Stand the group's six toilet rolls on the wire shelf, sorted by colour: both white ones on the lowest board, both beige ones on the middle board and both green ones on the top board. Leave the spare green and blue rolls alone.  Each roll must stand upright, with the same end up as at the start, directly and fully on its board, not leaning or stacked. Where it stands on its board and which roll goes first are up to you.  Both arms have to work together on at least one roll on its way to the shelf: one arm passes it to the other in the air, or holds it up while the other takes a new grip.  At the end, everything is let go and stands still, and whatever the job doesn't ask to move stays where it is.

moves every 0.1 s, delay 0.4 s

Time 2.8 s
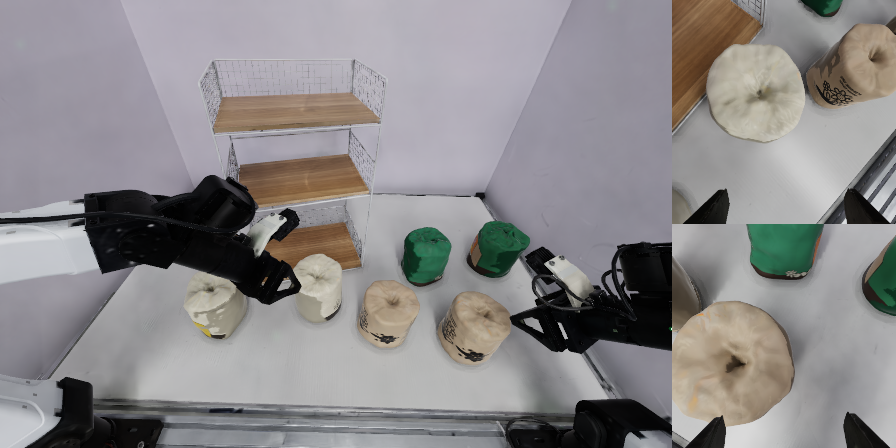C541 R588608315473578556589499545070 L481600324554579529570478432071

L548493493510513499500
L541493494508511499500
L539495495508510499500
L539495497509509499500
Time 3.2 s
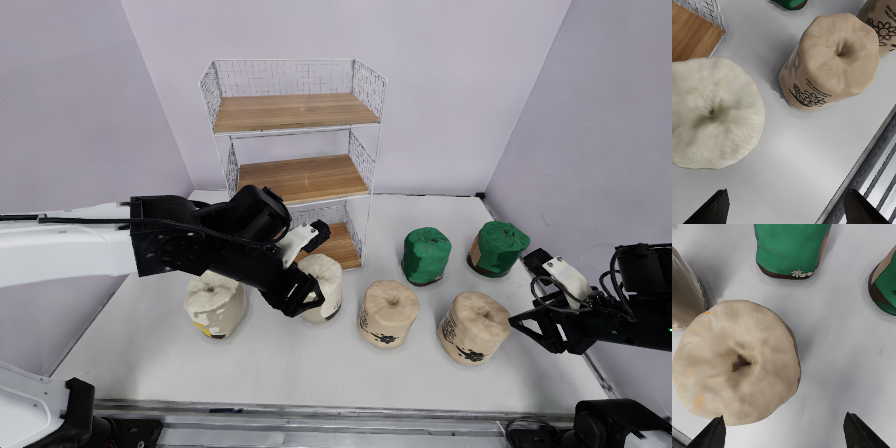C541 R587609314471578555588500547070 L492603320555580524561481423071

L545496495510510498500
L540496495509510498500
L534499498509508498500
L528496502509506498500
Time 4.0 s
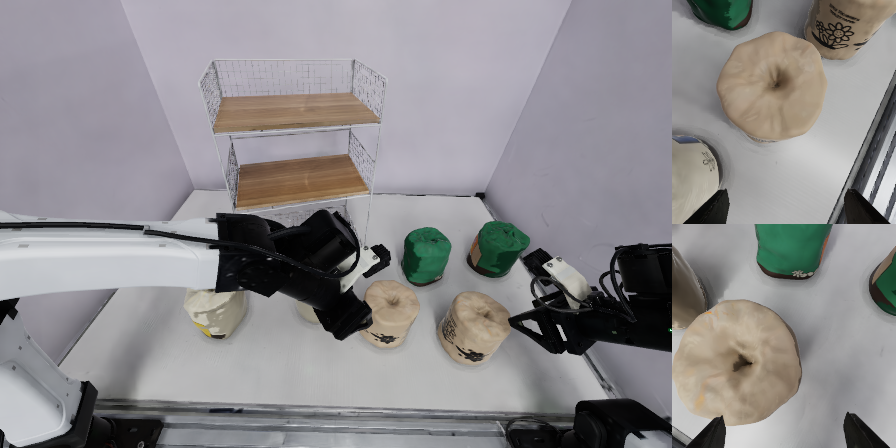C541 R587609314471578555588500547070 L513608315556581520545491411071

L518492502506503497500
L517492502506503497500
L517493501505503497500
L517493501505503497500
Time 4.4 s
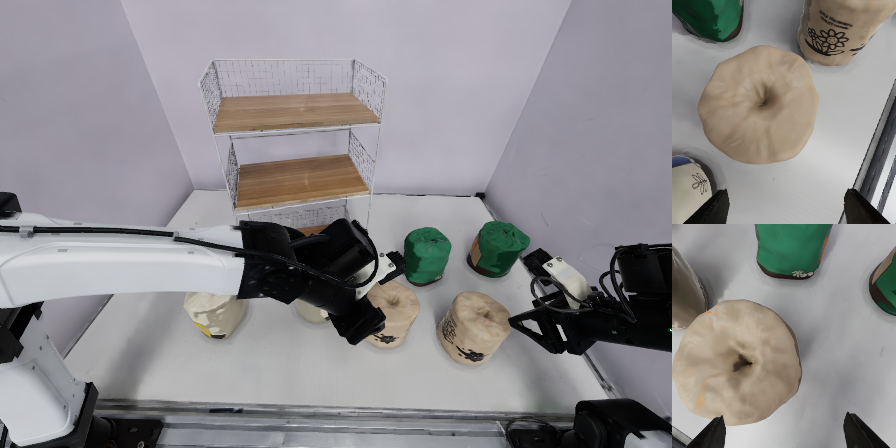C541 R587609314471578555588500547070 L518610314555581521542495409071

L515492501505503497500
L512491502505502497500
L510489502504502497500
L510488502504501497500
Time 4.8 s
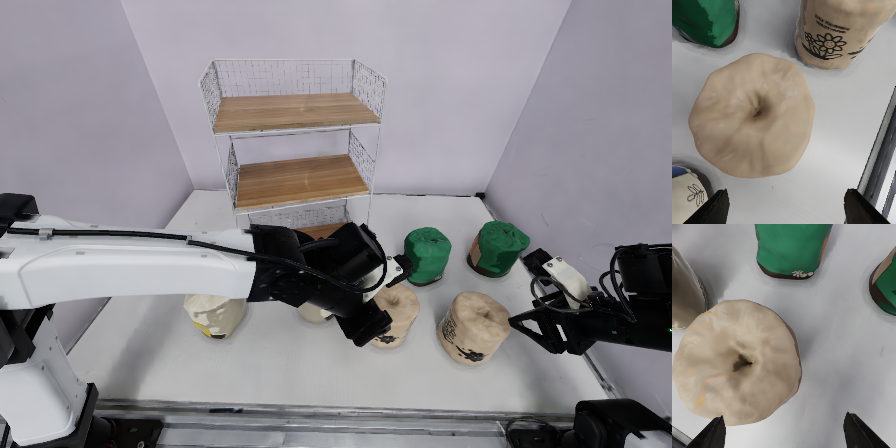C541 R587609314471578555588500547070 L521612314555580522541497409071

L510488502504501497500
L509490502503501497500
L507492501503501498500
L504495501
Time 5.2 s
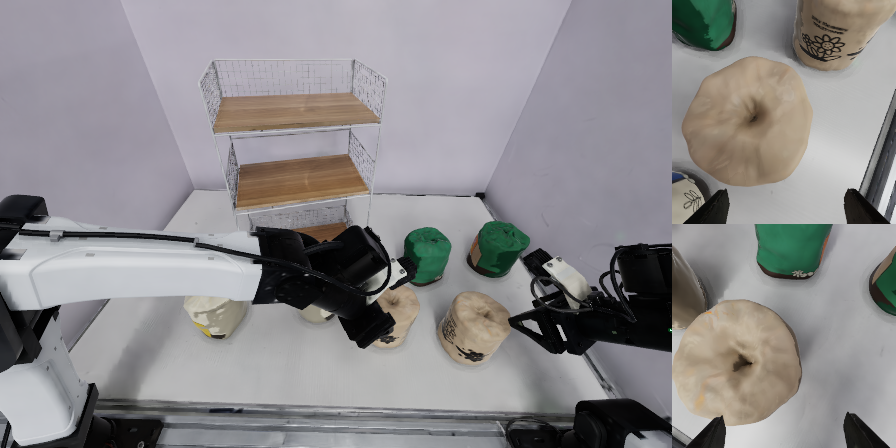C541 R587609314471578555588500547070 L522612314555580522540498408071

L502498500
hold
hold
hold
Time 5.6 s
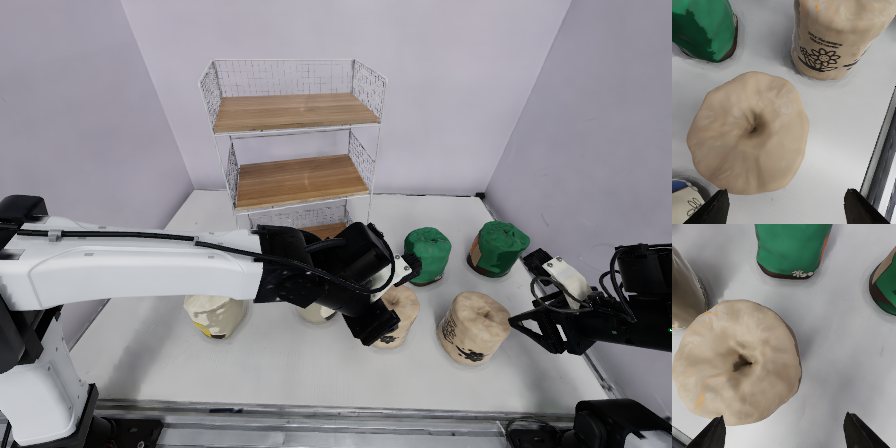C541 R587609314471578555588500547070 L524610315557578523539499408071

hold
R497501507498500504500 L508503502504500502500
R494503513495499508500 L517506504508500504500
R490505520492499513500 L527509506513500506500
R488505525491499517500 L529512507516500508500
R488506522495499515500 L519516507513499508500
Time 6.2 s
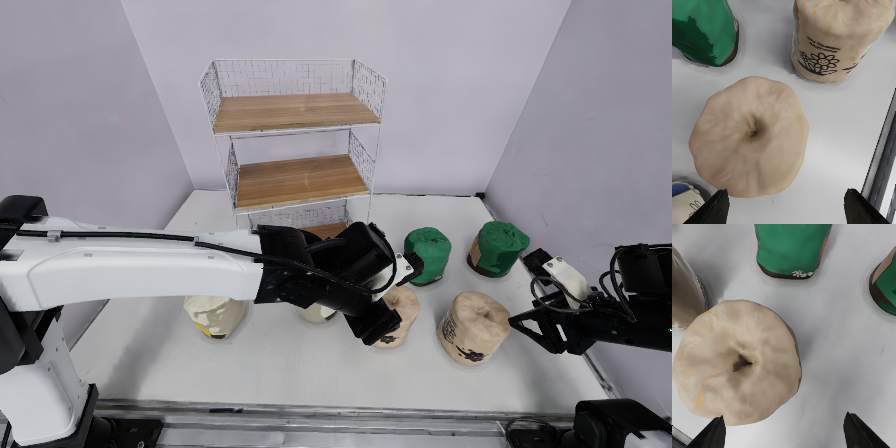C541 R587609314471578555588500547070 L525609315558578524539500408071

R489505518499499512500 L508519508510499507500
R490509512502499508500 L498522509506498506500
R493515508503499506500 L497522509504498503500
R493517507502500504500 L500523508
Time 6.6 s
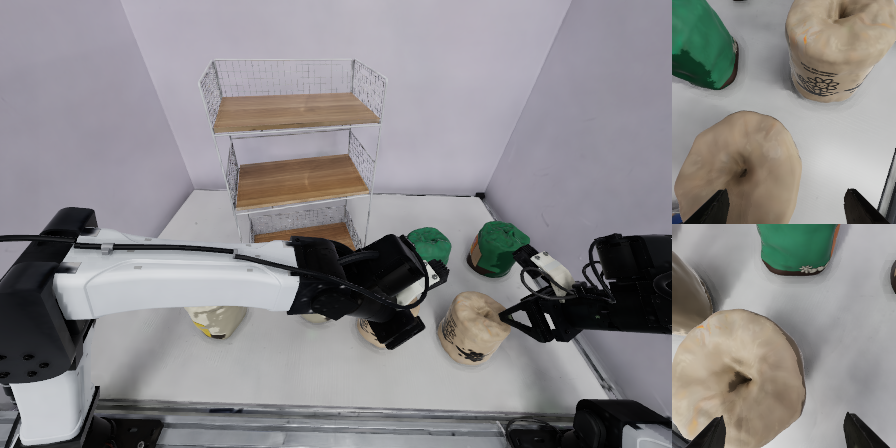C541 R585613319464581546588513546070 L535612315556576532537511408071

R493515508502500503500 L500526507
R493513508 L500527508
R494515507 L500526508
R497513504 L498520507
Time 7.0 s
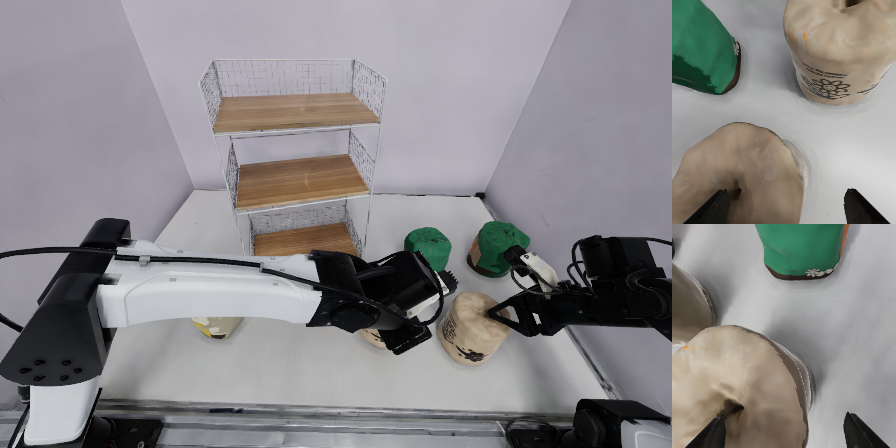C541 R583618322459579546587519545070 L537616317553576537537519409071

R500511501 L496515504
R502509498497501499495 L494514503499500503495
R503508497497500499495 L493514502498500503495
R503508496497500499493 L493513502498500503493
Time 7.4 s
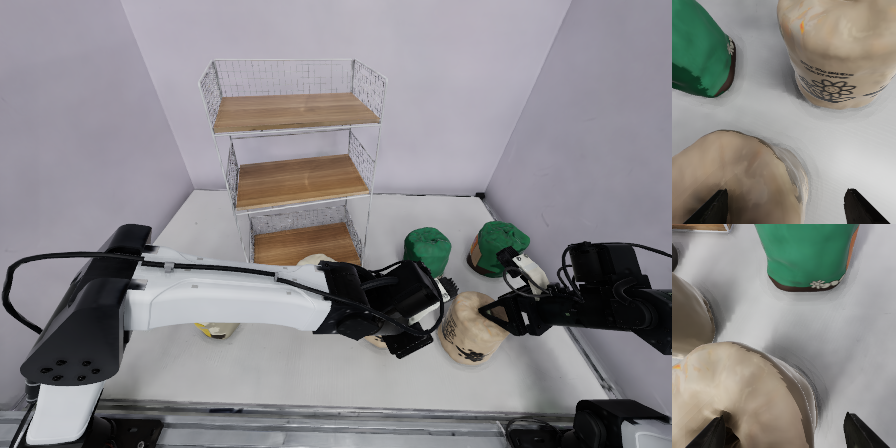C541 R581620325456575549586520547070 L539621318554575538537520409071

R503508496497500498493 L493513501498500504493
R502507496497500498493 L493511500498500504493
R502506496497500498493 L495509498498500503493
R503506497497500498493 L495508497498500503493
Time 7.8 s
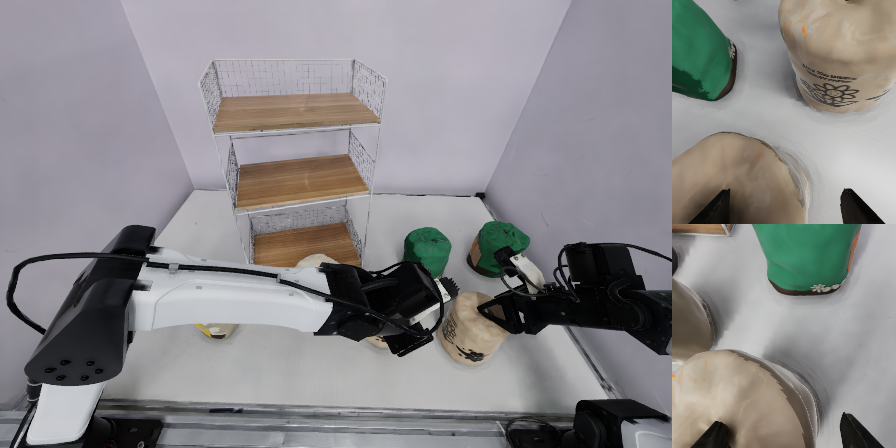C541 R580621326455575549586520547065 L540622318555574539537520409066

R503505497498500498493 L496507497498500503493
R503504497498500498493 L497505496498501502493
R502504497498500498493 L498505496498501502493
R503504497498500498493 L498505496499501502493
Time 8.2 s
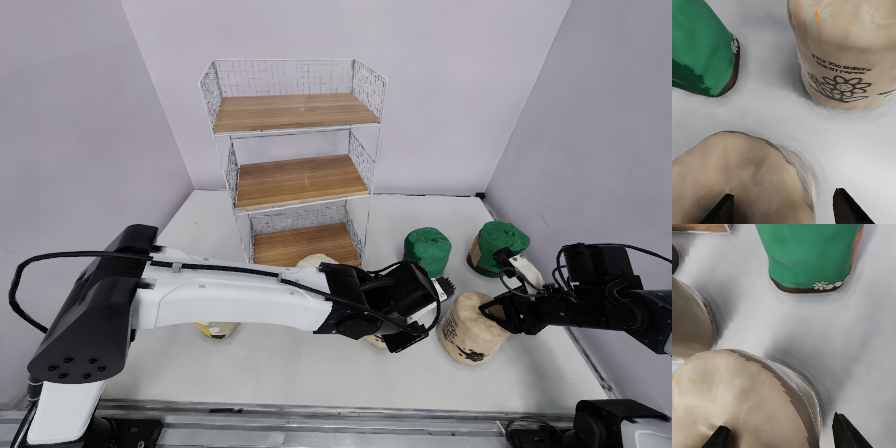C541 R580621325455575548586521547055 L539623320553575540538521410056

R503505497498501498493 L498504496499501502493
R504505498498501497493 L499504496499501501493
R504505497498501497493 L499504496499501501493
R504505498498501497493 L499504495498501501493
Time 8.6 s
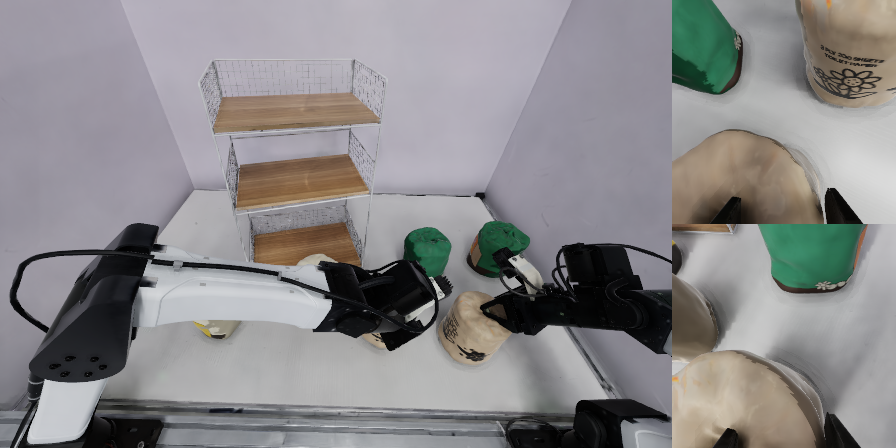C541 R579621325454575548585522548046 L538624321553575540538521410047

R504505498498501497493 L499504495498501501493
R504505498498501498493 L499504494498501501493
R504504498498501498493 L500504494498501501493
R504504498498501498495 L500504494498501501495
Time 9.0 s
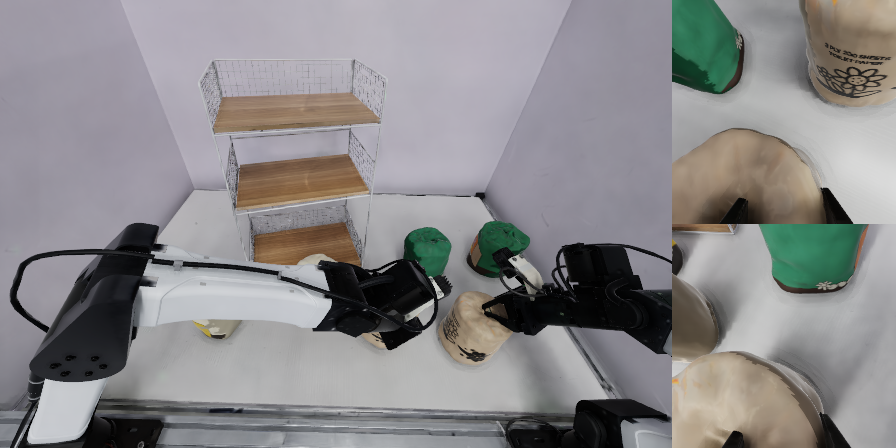C541 R579621325454575548585522548038 L538624321552575540538521410039

R503504497498501498495 L500504494498501501495
R503495498498501498506 L500494494498501501506
R503485497498501498500 L500484494
R504475498 L500474494
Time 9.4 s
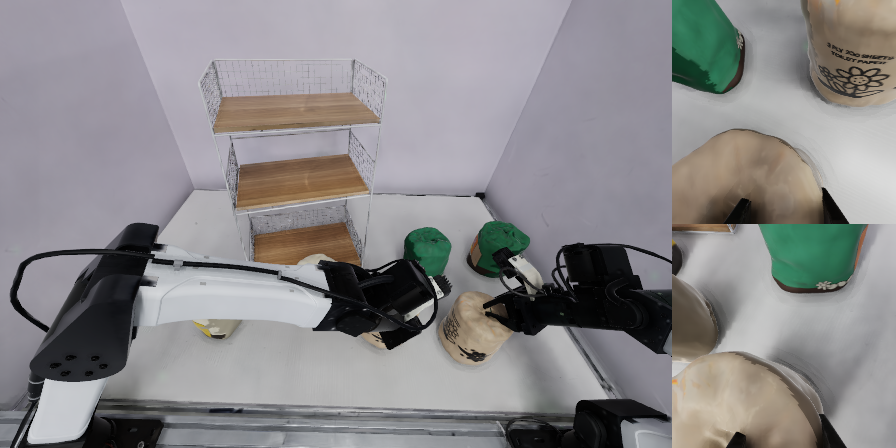C541 R579621325454575548585522548036 L538624321552575540538522410037

R502465498 L501464495
R499465502 L503465498
R496469505505499502500 L507466501502499495500
R495476506506499503500 L510467503504498492500
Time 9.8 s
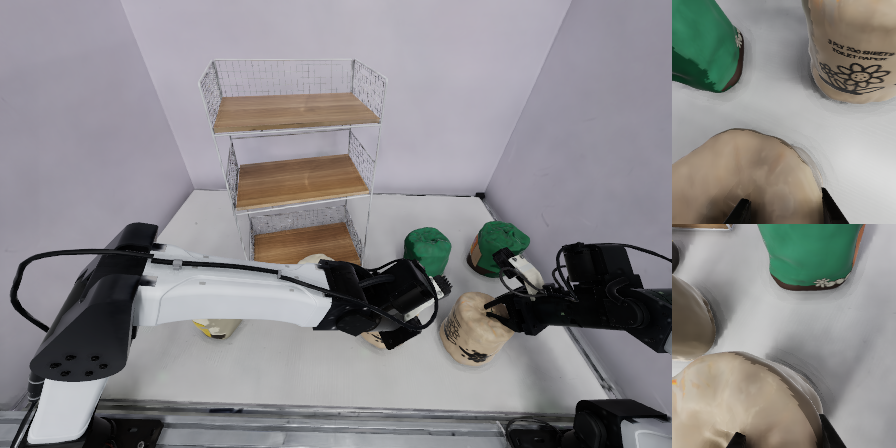C541 R580621324456577546586521546036 L537624320551577539537521410036

R495478507506499504500 L513467504504498491500
R494476509508499504500 L514467505505498490506
R494475510508498505500 L514466506505498490500
R493477510508498504500 L514467506505498490500
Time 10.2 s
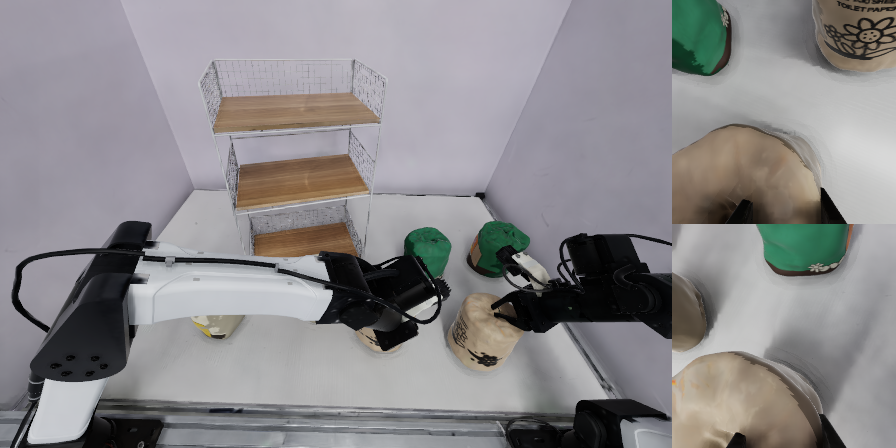C541 R582619322460581542587521544036 L534623318546582534534519408035

R494482508506498504500 L512470506505498491500
R495491504503499504500 L509476506504498493500
R496496502502499503500 L505482505503498494500
R498498502 L503485504502499495500
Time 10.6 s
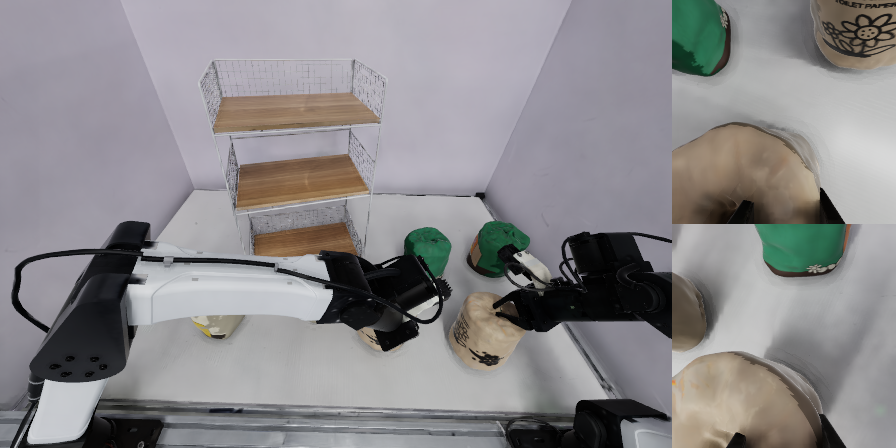C541 R582618323460581542588520544036 L535623318546582534534519408033

R499498502 L502488503502499496500
R500499503 L500490501
R501500502 L499492501
R501501501 L498495500
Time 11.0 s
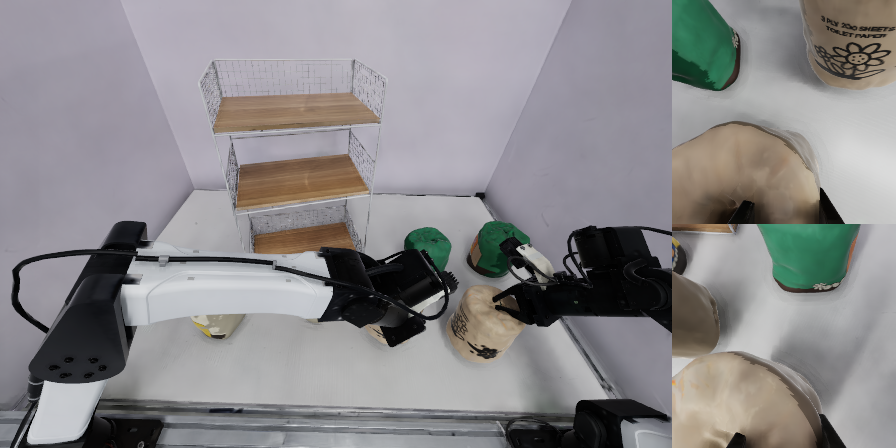C541 R580613324457578545586521546035 L537618319549579537536520409033

R501502500 L498500499
R501502500 L498505499
R501502500 L498508499
R501502499 L498508499
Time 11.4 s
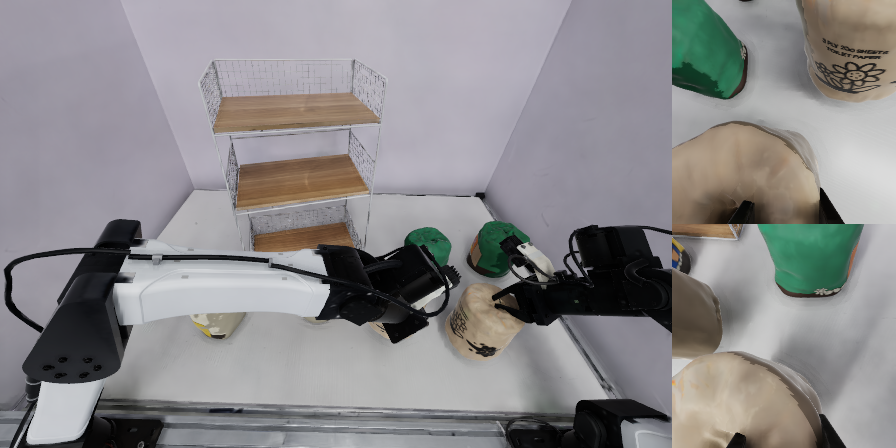C541 R580613324456577546586521547035 L538615319552576539538520410033

R501502499 L498508499
R500502499 L498507499
R500502499 L498506499
R500502499 L499505499
R500502499 L499504500
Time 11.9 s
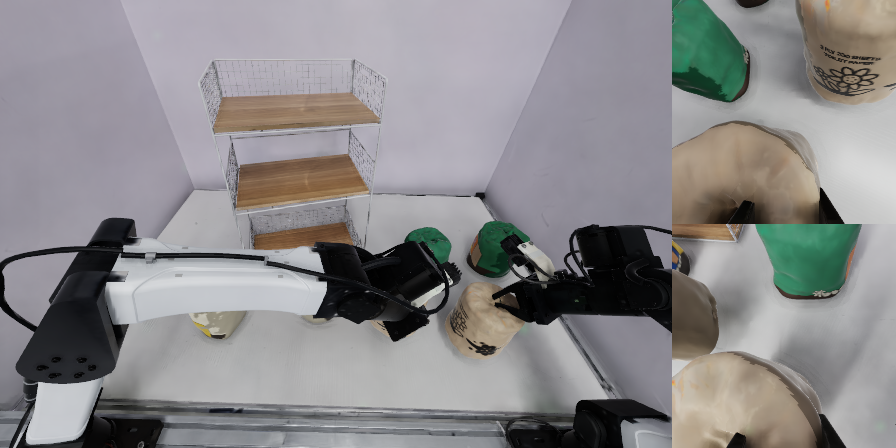C541 R580613325456577547586521547035 L538614319553576539538520410033

R500502499 L500503500
R500502499 L500502500
R500502499 L494489502502502501500
R500502499 L488476504506503502500
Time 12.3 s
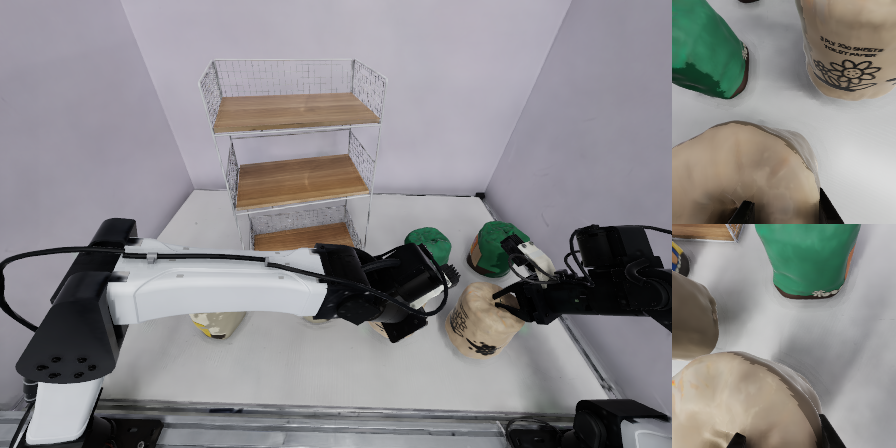C541 R580613325456577547586521547035 L538615319552576539538520410033

R500502499 L483463506509503501500
R500502499 L477450507511504501506
R500502499 L476442509512504500500
R500502499 L481454508510503500500
R500502499 L480459506508502500500
L479464505506502499500
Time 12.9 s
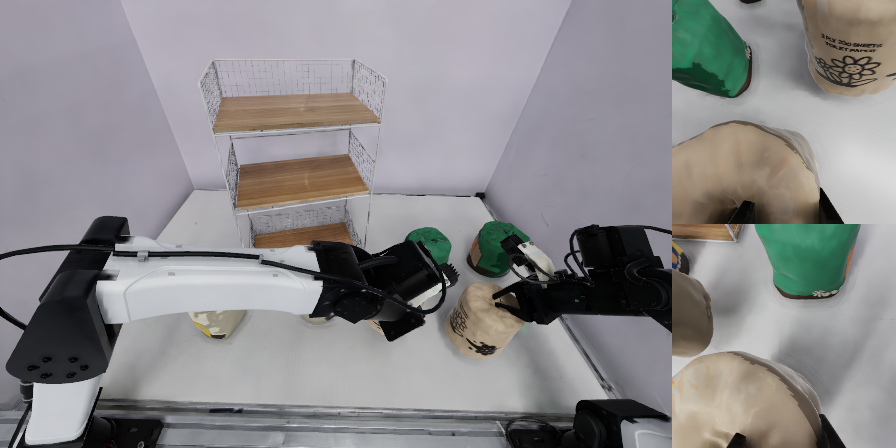C541 R580613325456577547586521546035 L536612319552576540536523410032

L476461504505502499500
L479465505504501498500
L472468507501498499500
L464476509497495500500
